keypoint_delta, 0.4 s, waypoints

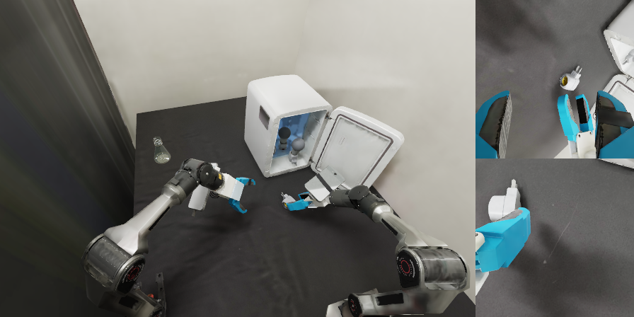R 261 806 517, -39 76 51, 80 0 60, 64. L 54 687 462, 44 83 33, 30 -49 82, 85. Camera 869, 2 73 68, 100 -3 0

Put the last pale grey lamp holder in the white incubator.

R479545528497500495502499503 L447569519516440530441487620
